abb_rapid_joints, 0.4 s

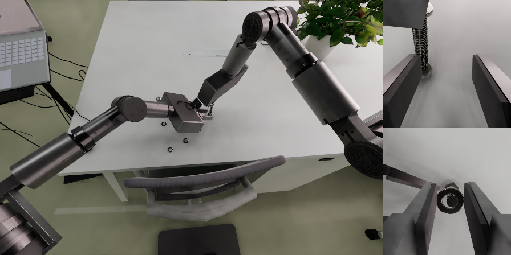R joints 159 -107 -105 -34 12 91 -16, 606 -35 79, 17 14 -98, 62 -78 0, 18. L joints -120 -87 143 -73 -63 38 34, 576 -20 44, 23 -84 -50, -93 -35 15, 32. Camera 207 97 560, 52 -9 -85, -10 -99 5
T_ROB_R: MoveAbsJ [159.0,-106.7,-105.0,-33.9,12.1,91.1,-15.8], vmax, fine, tool0;
T_ROB_R: g_MoveTo 17.9;
T_ROB_L: MoveAbsJ [-119.5,-86.8,143.2,-73.3,-62.6,38.4,34.4], vmax, fine, tool0;
T_ROB_L: g_MoveTo 32.0;

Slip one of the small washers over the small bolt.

T_ROB_R: g_MoveTo 15.0;
T_ROB_L: MoveAbsJ [-115.1,-85.1,143.0,-73.0,-69.1,25.8,48.6], vmax, fine, tool0;
T_ROB_L: g_MoveTo 31.6;
